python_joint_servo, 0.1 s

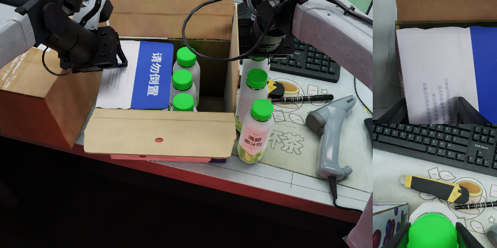R joints 23 102 91 -53 16 24, 415 -185 188, 51 -9 -86, -9 -99 5, 38. L joints -23 102 92 -52 13 -18, 392 105 190, 34 -38 -86, -20 -92 33, 44. Camera -121 -6 751, 54 -3 -84, -6 -100 0
right.servo_j([0.396, 1.774, 1.592, -0.920, 0.281, 0.413])
right.gripper.move(0.038)
left.servo_j([-0.397, 1.787, 1.614, -0.903, 0.222, -0.312])
left.gripper.move(0.044)

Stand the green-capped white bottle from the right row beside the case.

right.servo_j([0.416, 1.729, 1.560, -0.893, 0.278, 0.438])
right.gripper.move(0.000)
left.servo_j([-0.412, 1.822, 1.579, -0.916, 0.217, -0.311])
left.gripper.move(0.041)
